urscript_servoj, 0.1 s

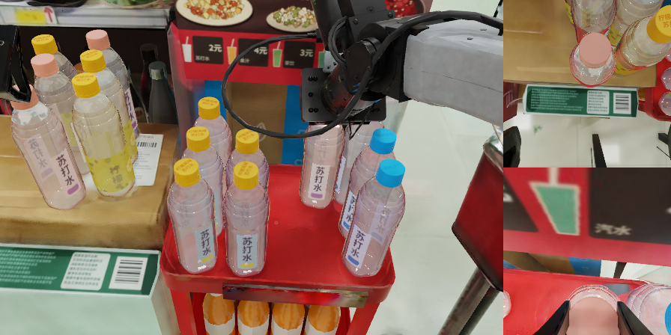R joints 21 87 71 -31 14 15, 404 -119 195, 69 0 -72, 0 -100 0, 30. L joints 13 78 98 -83 7 12, 281 278 306, 47 -1 -88, 1 -100 1, 98. Camera -85 1 551, 72 -2 -70, -1 -100 1
servoj([0.3669, 1.5244, 1.2308, -0.5479, 0.2499, 0.2655]) # right
rq_move(177) # right
servoj([0.2353, 1.3574, 1.7078, -1.4433, 0.1181, 0.2026]) # left
rq_move(0) # left

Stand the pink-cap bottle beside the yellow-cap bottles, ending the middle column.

servoj([0.4444, 1.5455, 1.3621, -0.5663, 0.3262, 0.3278]) # right
rq_move(209) # right
